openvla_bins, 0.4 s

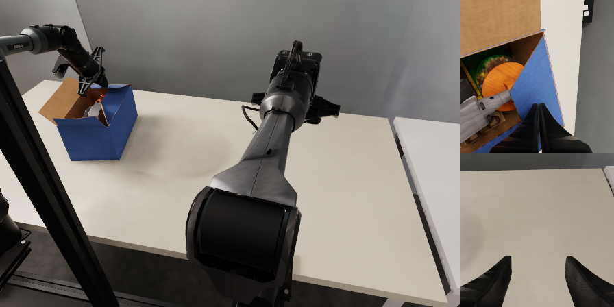R 136 -84 667, 20 12 97, 96 19 -22, 54. L -404 -222 1004, 14 33 93, 22 -93 30, 0. Camera 630, 1 -77 -64

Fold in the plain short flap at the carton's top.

128 128 128 128 128 128 138 128 136 131 128 128 128 0
